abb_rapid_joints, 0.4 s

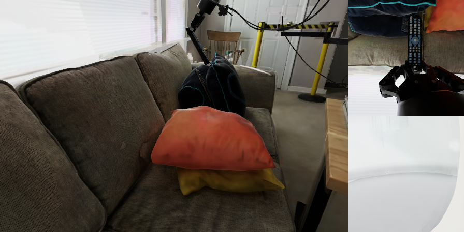R joints -16 32 -1 -91 31 146 -57, 772 -203 516, 50 13 -86, -30 95 -3, 50. Camera 202 788 571, 51 -75 -41, -83 -56 0
MoveAbsJ [-16.3,31.8,-1.5,-90.6,30.8,145.5,-57.0], vmax, fine, tool0;
g_MoveTo 49.5;

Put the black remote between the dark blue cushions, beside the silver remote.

MoveAbsJ [-27.4,46.9,4.0,-70.9,36.7,142.5,-67.4], vmax, fine, tool0;
g_MoveTo 8.7;
